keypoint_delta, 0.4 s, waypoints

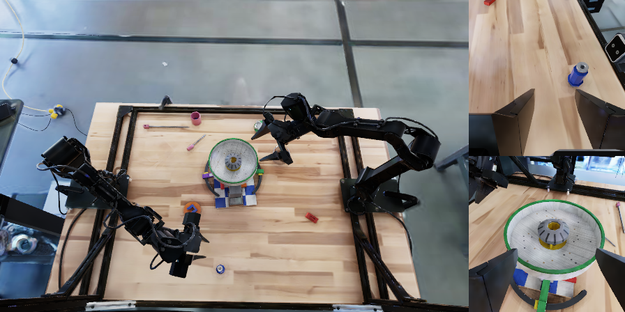R 87 836 418, -83 49 -26, -30 0 95, 78. L -89 924 108, 71 69 -13, -19 2 -98, 41. Camera 1024, 1 91 42, 100 -1 0

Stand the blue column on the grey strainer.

R523522510491466486482463493 L509516457496504502496505492
